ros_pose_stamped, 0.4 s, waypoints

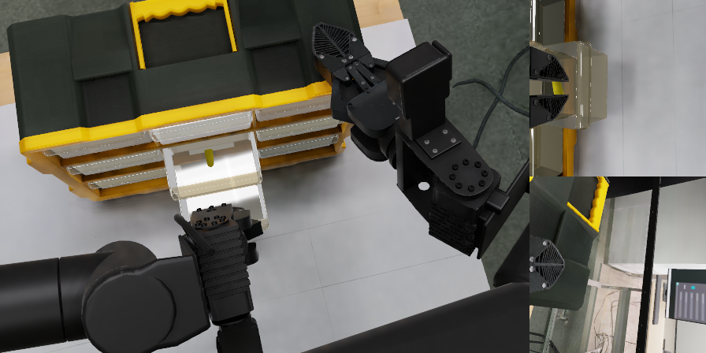R 427 -100 330, 88 26 -39, 28 -96 0, 0. L 287 61 138, 34 0 -94, 2 100 0, 17. Camera 153 32 960, 21 -5 -98, -22 -98 0
right_pose: {position: {x: 0.4271, y: -0.0997, z: 0.3296}, orientation: {x: -0.826, y: -0.119, z: -0.546, w: 0.080}}
right_gripper: {position: 0.0000}
left_pose: {position: {x: 0.2866, y: 0.0610, z: 0.1384}, orientation: {x: 0.009, y: 0.985, z: -0.001, w: 0.174}}
left_gripper: {position: 0.0169}

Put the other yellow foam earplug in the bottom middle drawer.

right_pose: {position: {x: 0.4259, y: -0.0997, z: 0.3236}, orientation: {x: -0.831, y: -0.121, z: -0.537, w: 0.081}}
left_pose: {position: {x: 0.2929, y: 0.0616, z: 0.1384}, orientation: {x: 0.014, y: 0.983, z: -0.001, w: 0.183}}
left_gripper: {position: 0.0011}
